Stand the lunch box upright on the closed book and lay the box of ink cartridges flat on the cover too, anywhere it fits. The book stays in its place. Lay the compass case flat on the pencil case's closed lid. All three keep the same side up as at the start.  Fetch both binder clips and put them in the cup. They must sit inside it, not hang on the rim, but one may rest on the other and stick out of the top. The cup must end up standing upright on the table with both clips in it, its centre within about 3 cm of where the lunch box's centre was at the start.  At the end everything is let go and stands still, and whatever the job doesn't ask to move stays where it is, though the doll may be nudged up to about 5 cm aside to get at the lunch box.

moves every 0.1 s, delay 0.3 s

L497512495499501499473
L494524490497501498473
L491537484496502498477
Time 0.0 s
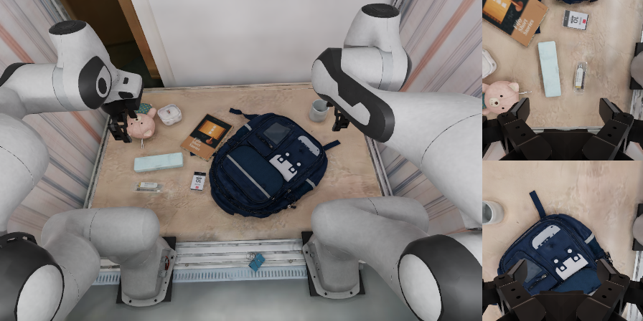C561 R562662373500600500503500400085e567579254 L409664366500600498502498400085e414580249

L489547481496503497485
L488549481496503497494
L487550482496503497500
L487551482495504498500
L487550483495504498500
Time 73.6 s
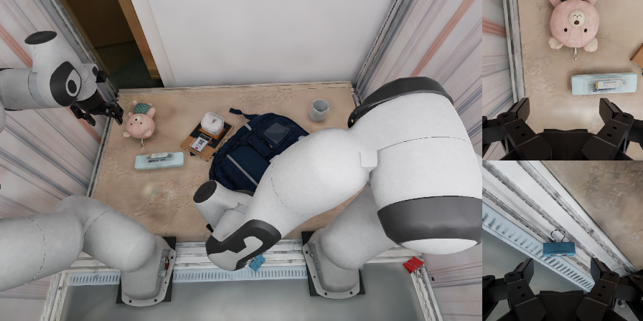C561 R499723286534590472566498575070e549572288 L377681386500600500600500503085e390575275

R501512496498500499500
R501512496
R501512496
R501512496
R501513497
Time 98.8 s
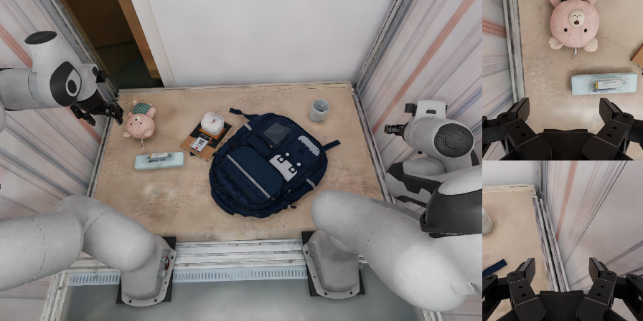C561 R625681374525575561596486477066e571578258 L377681386500600500600500503085e390575275

R500500500500500500500
R496500501
R495500507
R495500507e498488518
R495500506e498488518
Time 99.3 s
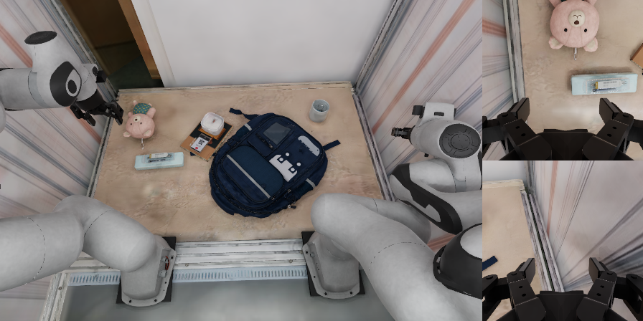C561 R629680371529576558595485472066e573585246 L377681386500600500600500503085e390575275

R497501504
R499500503
R499499503
R499498503
R499499503
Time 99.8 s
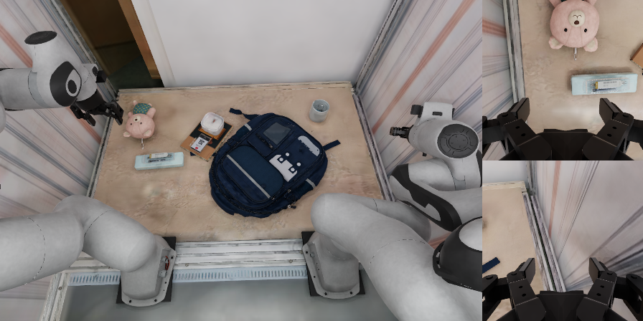C561 R628680372529576559595485472066e573584247 L377681386500600500600500503085e390575275

hold
hold
hold
hold
R501499500
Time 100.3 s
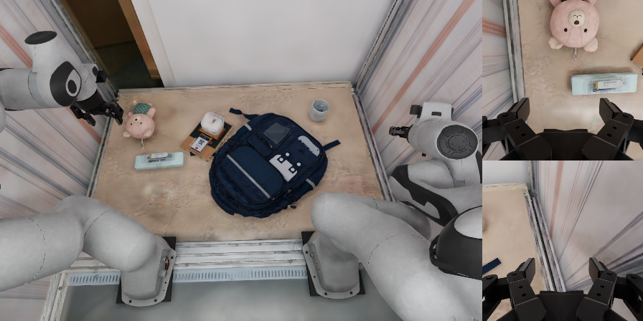C561 R628680372528575560595485474066e573582250 L377681386500600500600500503085e390575275

R501499500
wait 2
R494501510499500500500
R488504519497500500500
R482507530495500500500
R479510537494500500500
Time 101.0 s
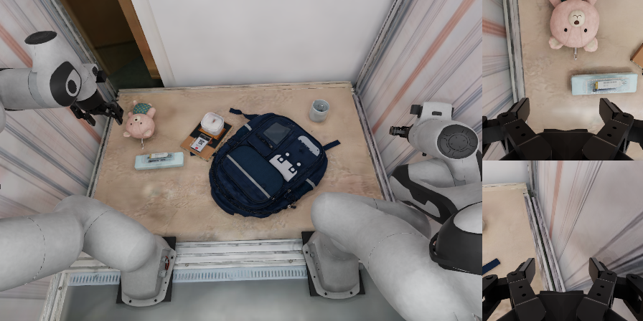C561 R628680373528575560595485473066e573581252 L377681386500600500600500503085e390575275

R478512543493499500500
R478513545493498499500e515481559
R487511534495499498500
R491510528496499496500
R495509524497499495500
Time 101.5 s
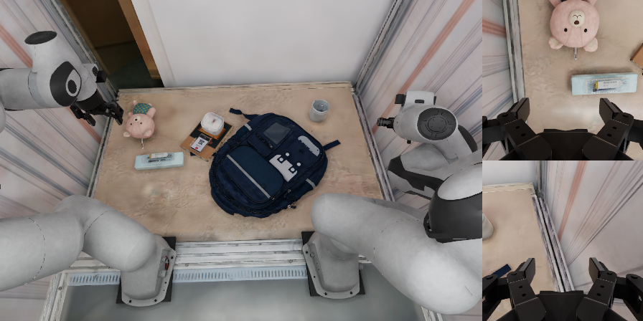C561 R621681381528577557595485474066e574576261 L377681386500600500600500503085e390575275

R497507520498498494500
R499505517499497493500
R502504512500497493500
R505502509501498493500
R507500505502499493500
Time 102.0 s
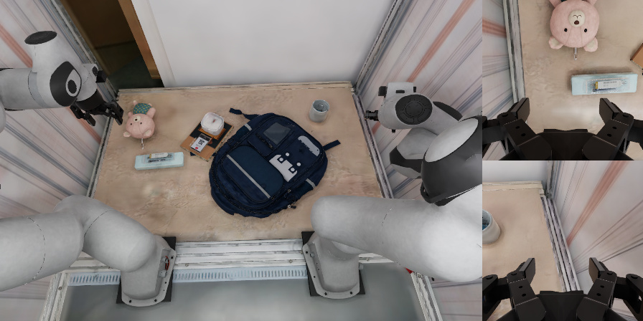C561 R614685392529579555596480478066e576572276 L377681386500600500600500503085e390575275

R509499502503499492500
R510498498504498492500
R510497496504498492500
R511495490505498492500
R511493484506498491500
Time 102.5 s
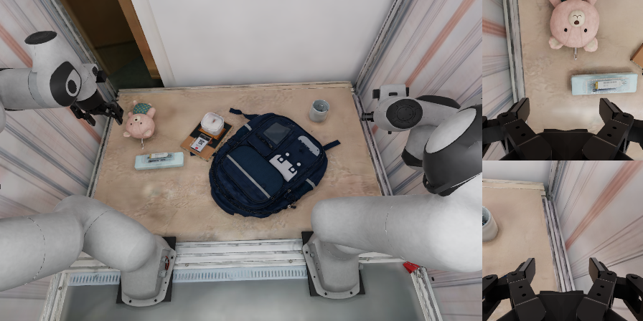C561 R614686394531576557595475482066e578572280 L377681386500600500600500503085e390575275

R511493473506498492500
R508494465506499494500
R503495469505500496500
R502494470504501497500
R501494473503501497500
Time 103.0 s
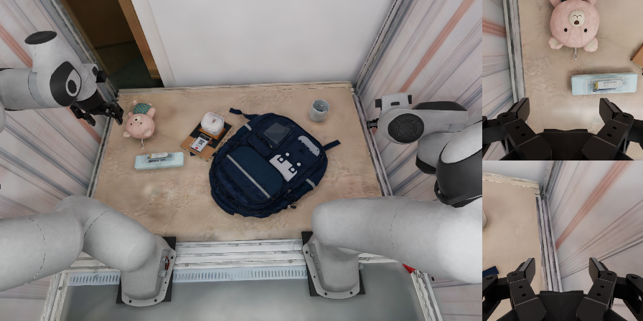C561 R619688388535572560593466487066e581573275 L377681386500600500600500503085e390575275

R502495475502500496500
R500495480502500497500
R499495483502499497500e487507477
R497495486502499498500e487506481
R497496487
